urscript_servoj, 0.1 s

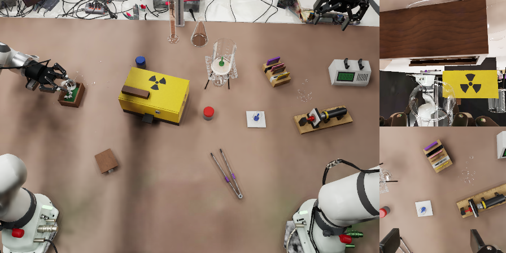R joints 8 -1 -7 -95 5 91 8, 537 -486 452, -8 9 -99, -14 -99 -8, 88. L joints 34 49 -19 -98 -40 90 -33, 508 470 102, -31 -91 -27, 95 -32 2, 45. Camera -198 -30 1184, 44 -1 -90, 2 -100 2
servoj([0.1376, -0.0125, -0.1152, -1.6649, 0.0950, 1.5952, 0.1351]) # right
rq_move(0) # right
servoj([0.5889, 0.8470, -0.3250, -1.7143, -0.6947, 1.5787, -0.5791]) # left
rq_move(126) # left

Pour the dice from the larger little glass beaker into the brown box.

servoj([0.6088, 0.9756, -0.3355, -1.5974, -0.7120, 1.4648, -0.6003]) # left
rq_move(244) # left
